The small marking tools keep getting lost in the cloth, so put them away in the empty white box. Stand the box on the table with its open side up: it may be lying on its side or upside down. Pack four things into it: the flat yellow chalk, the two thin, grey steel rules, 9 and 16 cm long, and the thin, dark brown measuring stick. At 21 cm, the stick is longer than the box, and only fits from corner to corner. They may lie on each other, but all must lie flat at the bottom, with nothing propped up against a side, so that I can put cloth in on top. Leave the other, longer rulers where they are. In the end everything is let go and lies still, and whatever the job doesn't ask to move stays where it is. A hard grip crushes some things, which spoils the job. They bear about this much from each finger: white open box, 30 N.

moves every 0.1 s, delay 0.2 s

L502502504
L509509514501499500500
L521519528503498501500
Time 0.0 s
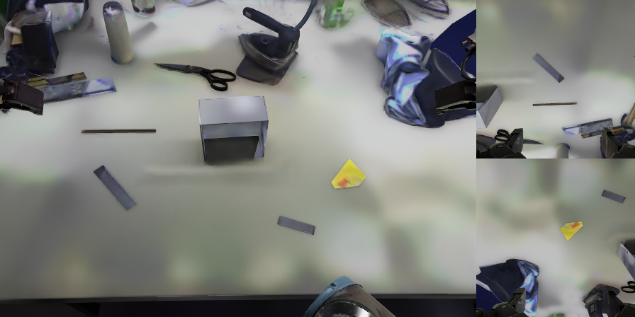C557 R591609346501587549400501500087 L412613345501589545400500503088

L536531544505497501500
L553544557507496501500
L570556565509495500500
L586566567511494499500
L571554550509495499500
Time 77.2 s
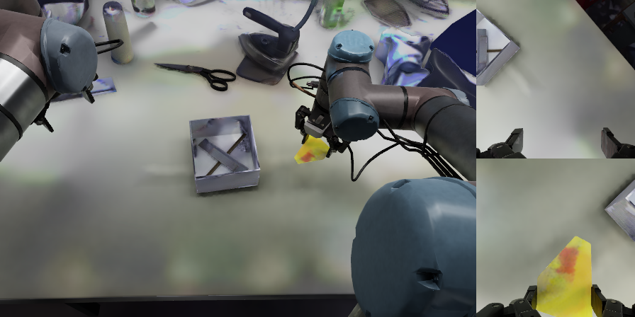C557 R551688379500600500419500558064 L421640362500600500437500422087

R365503519
R394504511
R376506504
R389507498
R415506496
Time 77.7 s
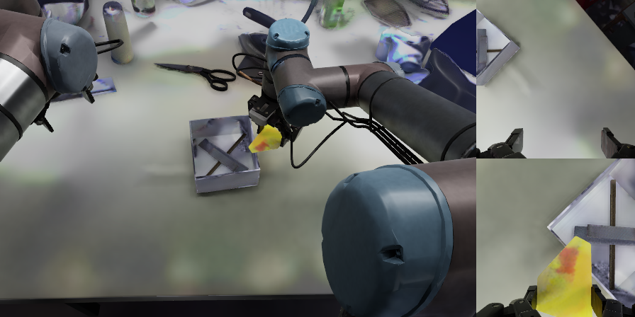C557 R520688386500600500419500558064 L421640362500600500437500422087

R443505496
R468503497
R484503498
R492502499
R496502499
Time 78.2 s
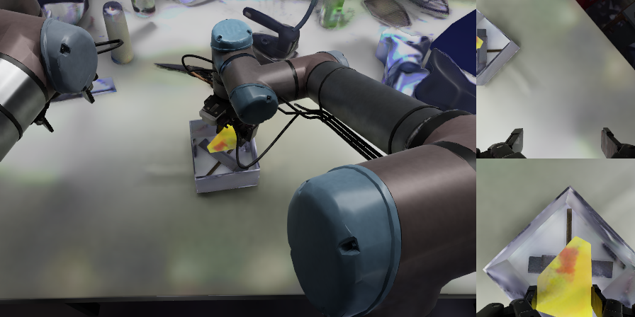C557 R497689386500600500419500558064 L421640362500600500437500422087

R498502499
hold
hold
hold
hold
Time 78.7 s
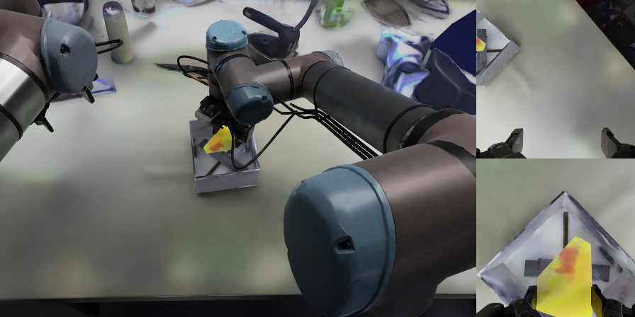C557 R496689386500600500419500558064 L421640362500600500437500422087

hold
R500505500
R498510499
R498516499
R498520499
R498523499
R499523499
R499524500
R499524500
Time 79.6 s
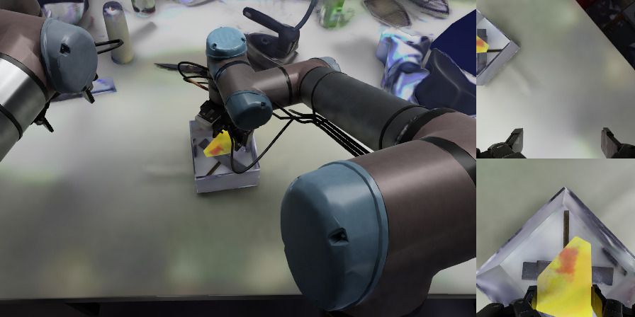C557 R495694386500600500419500558064 L421640362500600500437500422087

R499525500
R500524500
R500525499
R500525499
R500525499
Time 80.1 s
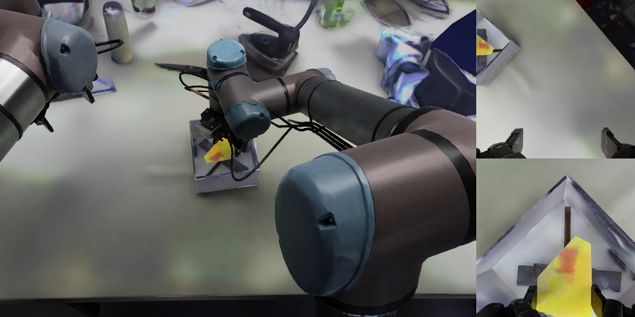C557 R495701386500600500419500558064 L421640362500600500437500422087

R500524500
R499522500
R499519500
R499514500
R500509500
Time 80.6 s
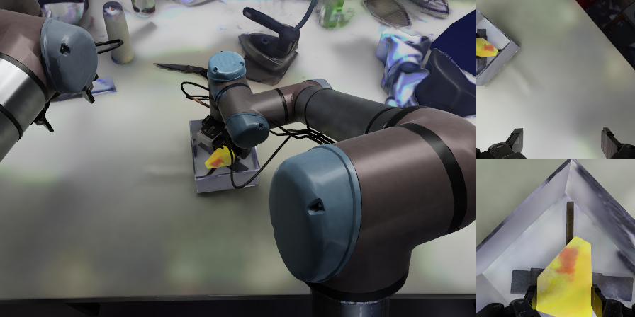C557 R495708386500600500419500558064 L421640362500600500437500422087

R500505499500501500508
R499503499500501500508
R499502499500501500508
R499501500500500500508
R499479500500500500506
